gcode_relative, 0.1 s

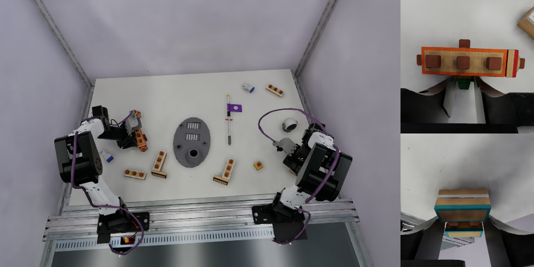R 170 -448 18, 0 -1 -100, 73 -68 1, 63. L 349 284 34, 25 -65 -72, -93 -36 0, 31. Camera -179 4 974, 50 -2 -86, -6 -100 -1

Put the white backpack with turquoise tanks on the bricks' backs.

T1 G91 G1 X-1.9 Y1.5 Z9.1 A0.3 B0.4 C-0.1 S21.6
T2 G91 G1 X-2.2 Y0.4 Z8.4 A-0.2 B0.5 C0.1 S0.0
